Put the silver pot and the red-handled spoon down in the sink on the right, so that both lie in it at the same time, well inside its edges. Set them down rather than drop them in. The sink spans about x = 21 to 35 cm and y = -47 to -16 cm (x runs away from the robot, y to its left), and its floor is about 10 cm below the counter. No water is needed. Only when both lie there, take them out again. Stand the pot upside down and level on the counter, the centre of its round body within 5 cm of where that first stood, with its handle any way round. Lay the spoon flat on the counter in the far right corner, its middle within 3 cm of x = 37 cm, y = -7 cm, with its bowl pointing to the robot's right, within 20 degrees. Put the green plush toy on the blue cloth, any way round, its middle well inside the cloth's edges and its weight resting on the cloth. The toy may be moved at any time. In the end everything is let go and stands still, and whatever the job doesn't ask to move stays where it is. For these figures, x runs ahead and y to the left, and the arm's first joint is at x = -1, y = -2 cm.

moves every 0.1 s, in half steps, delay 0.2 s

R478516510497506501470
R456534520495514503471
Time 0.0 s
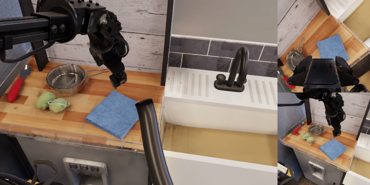C544 R487587350505592539442471576051

R449528524496520505481
R456518526498526508500
R466514523498532508500
R466516521498532508500
R465516518496532507500
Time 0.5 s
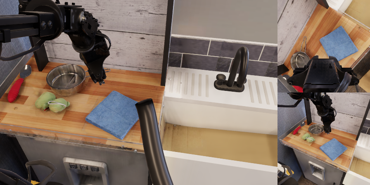C544 R478591354510593535463470588023

R466518514493532508500
R465520516493534508500
R466520514493534508500
R466522514493532508500
R466520514493534508500
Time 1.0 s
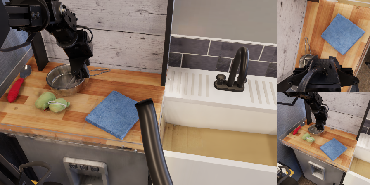C544 R472593358513594531491470595023

R467520513494534506500
R467520513494534506500
R466520514495534509500
R468520515495534509500
R467522513493536508500
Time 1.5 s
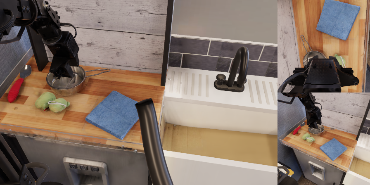C544 R463596362515596523527473593023

R465522512493538510500
R463522511493536510500
R465522512493538510500
R465522512493538510500
R467522513493536510500
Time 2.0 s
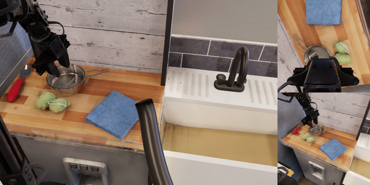C544 R457599365515597516554478581023

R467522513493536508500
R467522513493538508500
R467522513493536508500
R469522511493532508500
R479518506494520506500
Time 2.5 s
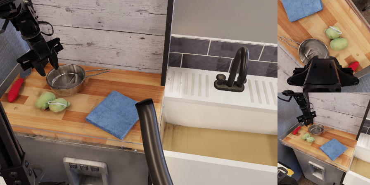C544 R449602368512599509579485560023

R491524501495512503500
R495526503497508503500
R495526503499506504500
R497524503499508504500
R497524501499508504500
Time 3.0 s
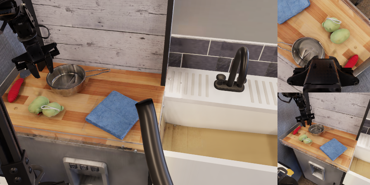C544 R446605369510599505586489550023

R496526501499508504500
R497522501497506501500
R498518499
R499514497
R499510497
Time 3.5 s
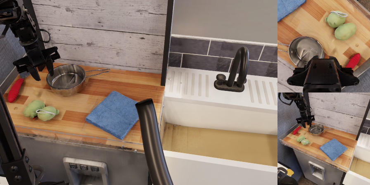C544 R445609370509599505587489547023

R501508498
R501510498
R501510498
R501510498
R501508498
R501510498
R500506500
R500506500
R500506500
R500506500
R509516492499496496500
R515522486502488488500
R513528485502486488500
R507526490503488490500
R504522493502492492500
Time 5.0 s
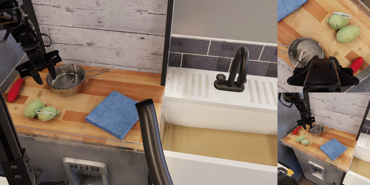C544 R446611370513599507585485550023

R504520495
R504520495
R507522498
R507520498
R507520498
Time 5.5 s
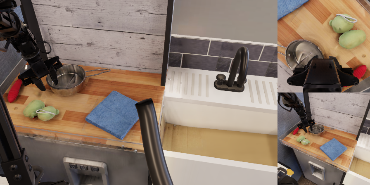C544 R447615369516598510582481554023

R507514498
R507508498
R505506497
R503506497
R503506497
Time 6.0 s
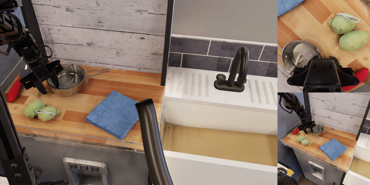C544 R447618369516598510581481555023

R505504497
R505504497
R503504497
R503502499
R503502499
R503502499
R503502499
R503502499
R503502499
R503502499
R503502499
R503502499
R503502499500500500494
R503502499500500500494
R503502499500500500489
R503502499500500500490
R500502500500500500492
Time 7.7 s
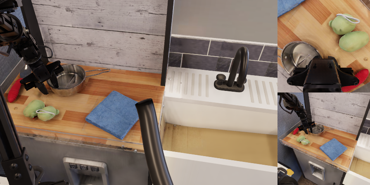C544 R447618369516598510581481555015

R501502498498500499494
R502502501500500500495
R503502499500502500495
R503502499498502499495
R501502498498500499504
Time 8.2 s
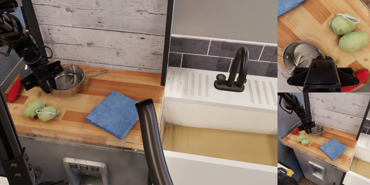C544 R447618369516598510581481555007

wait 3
R501462504501500503500
R498420508503498503500
R503416476501486503500
R506416454503474505500
R516438442502470507500
R526458445505468506500
R536468453505466506500
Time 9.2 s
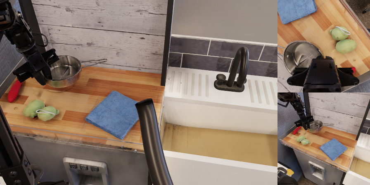C544 R448606363515598509574483565007

R542474459505464506500
R553482466503466503500
R562486471503468503500
R566488477503468503500
R570490478504468501500
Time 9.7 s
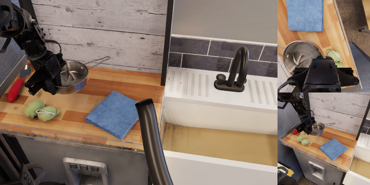C544 R458602351509599510547487587007

R569490480504468501500
R570490478501470503500
R571490481501470503500
R572492479501470503500
R571492481501470503500
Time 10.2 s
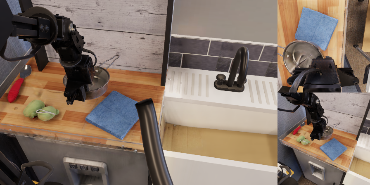C544 R473601346504599511514489598007

R571492481499470502500
R574492486499470502500
R573496487499470502500
R576494492502470501500
R575496488502470501500
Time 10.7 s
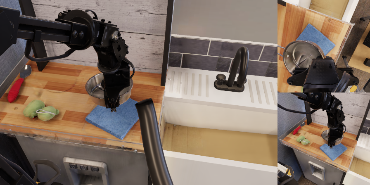C544 R490600341499600509481491598007

R573498489500468500500
R574498492500468500500
R573500494498466499500
R574502492499466497500
R573504494499466497500
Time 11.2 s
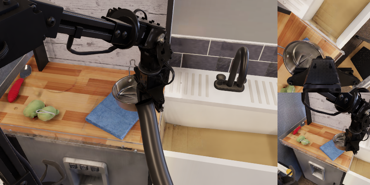C544 R506600339497600507450492586007

R573502494497466497500
R573502496497464497500
R570502499498464499500
R568502498498466499500
R568502498499466497500
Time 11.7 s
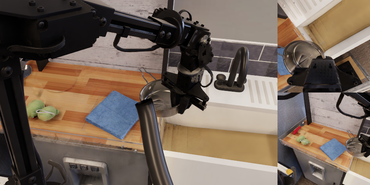C544 R522601339496600504424495564007

R567502500499464497500
R565502500500464500500
R565502500501464498500
R565506500499464497500
R569512501499464497500
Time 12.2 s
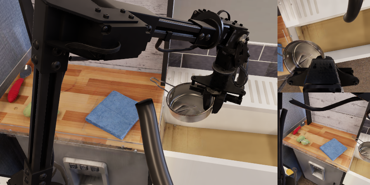C544 R538602340496600502407496535007

R571522499498464499500
R568534496498470499500
R565542493500476500500
R561542492500478500500
R557546491498482499500
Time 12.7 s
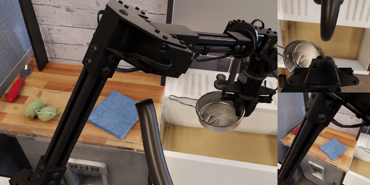C544 R553607340498600499400498505007

R557550491499484497500
R556552490500484500500
R536532492500490500500
R532536493500492500500
R537546497501488498500
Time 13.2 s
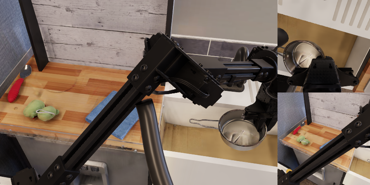C544 R566619339499600499401498489007

R537548497501490498500
R525552493500494500500
R519546493
R515538498501498498500
R513526500
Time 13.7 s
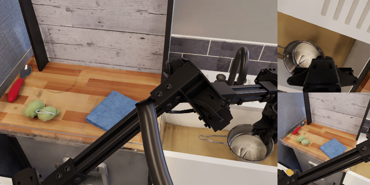C544 R573630339499600499401499483007

R511520499
R511516499
R511514499
R509510499
R509510499
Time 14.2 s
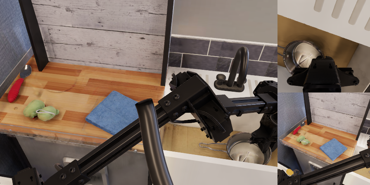C544 R574638339498600498402498483007

R509510499
R509512499
R505512497
R503512497
R503510497
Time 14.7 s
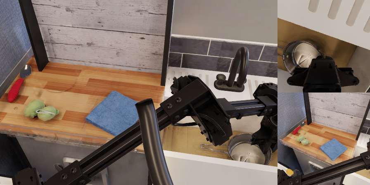C544 R575639340499600499401499483007

R501512496
R503508497
R503510497
R501510496
R502510494
R501510496
R503508497
R503508497
R501510496
R503510497
R503508497
R502510494501498498540
R501510496501498498540
R502504494500498500534
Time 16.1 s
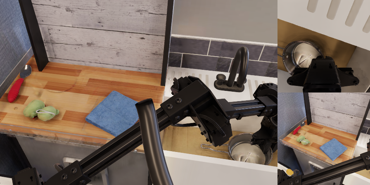C544 R576640340501600500402501483017

R503500497500498500515
R503498497500498500505
hold
hold
hold
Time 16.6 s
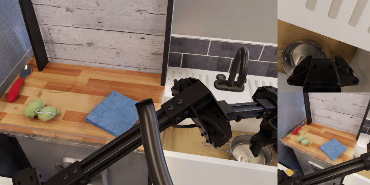C544 R575641340500600499402500482050

R497466495
R494432494499500504500
R470410509500500500500
R456394528504500493500
R438414529504500495500
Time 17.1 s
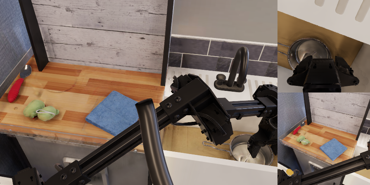C544 R573637338496600497402496482050

R433436527
R430452522
R459466516
R460464515
R445462514503504499500
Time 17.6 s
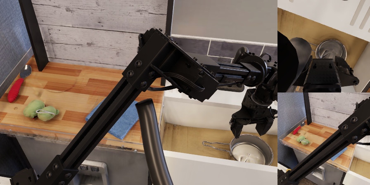C544 R559622341497600498402497482050

R430454516
R457464516
R455468517
R443468515504502499500
R430462516
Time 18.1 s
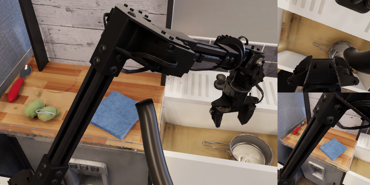C544 R547616342497600497402497483050

R454468519
R450476518
R436480516504504499500
R426476516
R452478520
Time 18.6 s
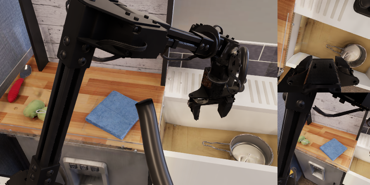C544 R535612343497600498401496484050

R450486518503500499500
R436492517
R423490518504502501500
R417490524
R417490522502500501500
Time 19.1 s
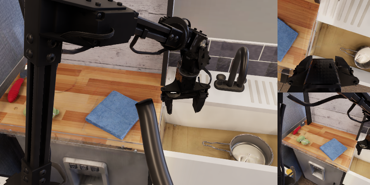C544 R521610346496600498401496487050

R418490520
R418492520504500501500
R418494520
R420492521503500503500
R418492520
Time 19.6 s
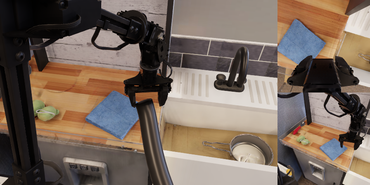C544 R503609350495600498401495489050

R418494520502500501500
R417494518502500501500
R417494518503500503500
R417494518
R417492518
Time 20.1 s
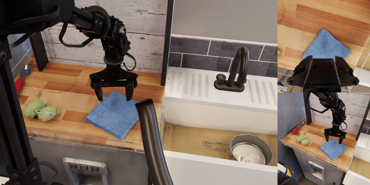C544 R485609354494600498401493491050

R416492520503500503500
R417492524
R418494527
R443496520
R443496515503498503500
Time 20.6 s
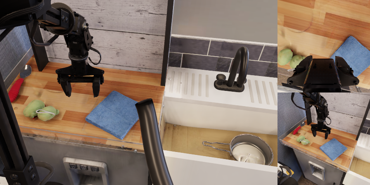C544 R467609357492600498401492493050

R431500512499504504500
R420500515
R414500515499498504500
R414500515
R416500513497500503500
